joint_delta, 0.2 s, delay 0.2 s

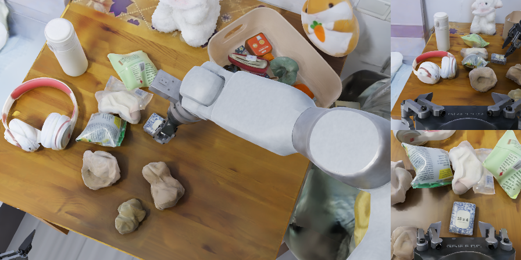R joints -153 -89 73 64 99 -29 -17, 564 83 59, 12 34 -93, 93 -38 -2, 66. L joints 128 -72 -75 -136 -28 31 30, 302 347 188, 79 -20 -58, -24 -97 0, 102. Camera 148 -17 1156, 35 2 -94, 5 -100 0

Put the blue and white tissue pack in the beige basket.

R488492498486498503499501 L500500500500500500500501
